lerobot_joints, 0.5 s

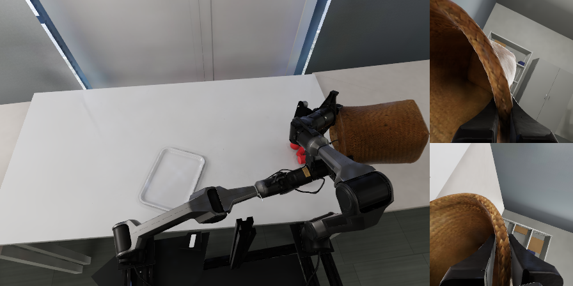R joints 18 83 -50 -82 64 8, 354 -409 271, 55 -78 -31, 38 -9 92, 17. L joints -75 160 -141 8 -36 -39, 188 -412 231, 18 -92 34, -92 -3 40, 11. Camera -182 21 972, 53 -1 -85, -6 -100 -2
{"right_j1.pos": 17.6, "right_j2.pos": 83.0, "right_j3.pos": -50.4, "right_j4.pos": -81.6, "right_j5.pos": 64.1, "right_j6.pos": 7.6, "right_grip.pos": 17, "left_j1.pos": -75.4, "left_j2.pos": 159.8, "left_j3.pos": -141.3, "left_j4.pos": 7.6, "left_j5.pos": -36.5, "left_j6.pos": -39.0, "left_grip.pos": 11}

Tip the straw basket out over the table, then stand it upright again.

{"right_j1.pos": 20.3, "right_j2.pos": 82.5, "right_j3.pos": -63.0, "right_j4.pos": -79.2, "right_j5.pos": 57.0, "right_j6.pos": 1.8, "right_grip.pos": 0, "left_j1.pos": -71.2, "left_j2.pos": 153.2, "left_j3.pos": -134.9, "left_j4.pos": 2.0, "left_j5.pos": -32.4, "left_j6.pos": -23.8, "left_grip.pos": 0}
